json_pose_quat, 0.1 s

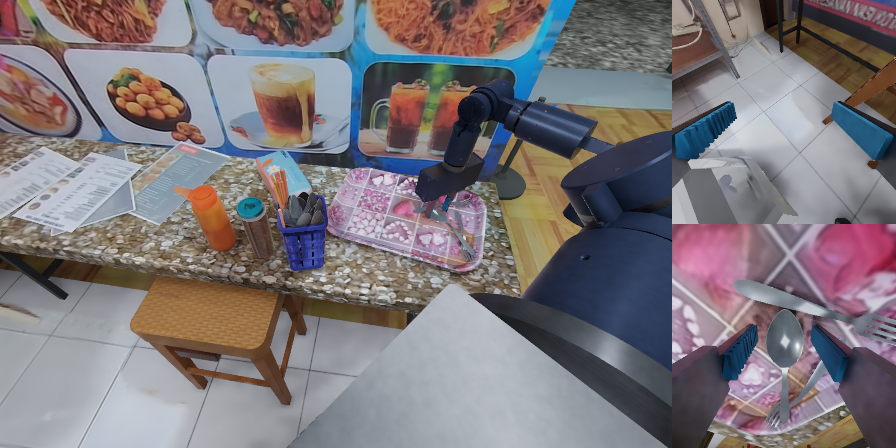R 391 -663 28, 1 0 -100, -29 -96 0, 51. L 580 421 -158, 75 1 -66, -1 -100 -3, 91. Base. Head -42 50. Camera 133 -55 682, 48 -43 -76, -67 -74 -1
{"right": {"position": [0.391, -0.663, 0.028], "rotation": [0.001, -0.989, 0.146, -0.006], "gripper": 0.051}, "left": {"position": [0.580, 0.421, -0.158], "rotation": [0.009, -0.912, 0.012, -0.410], "gripper": 0.091}, "base": [0.000, 0.000, 0.000], "head": [-0.734, 0.873]}

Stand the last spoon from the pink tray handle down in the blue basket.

{"right": {"position": [0.393, -0.663, 0.027], "rotation": [0.002, -0.989, 0.146, -0.007]}}
